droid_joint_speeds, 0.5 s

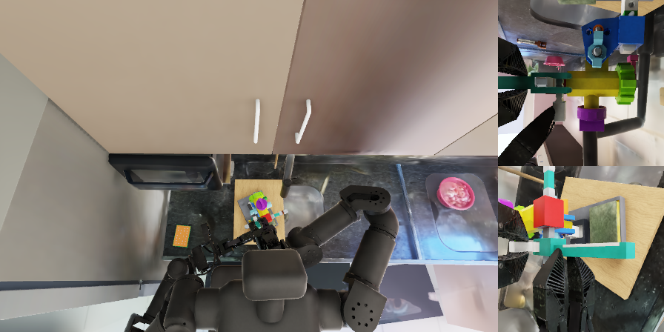R joints -98 -30 115 -152 56 17 86, 291 19 256, 57 22 -79, -38 93 -1, 13. L joints 35 34 -2 -126 108 43 -10, 249 15 215, 43 -90 -1, 4 1 100, 16. Camera 77 58 1347, 39 -1 -92, 0 -100 1

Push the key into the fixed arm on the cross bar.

[0.03, 0.00, 0.04, 0.02, 0.05, 0.00, -0.01, 1.00, 0.00, 0.00, 0.00, 0.00, 0.00, 0.00, 0.00, 1.00]
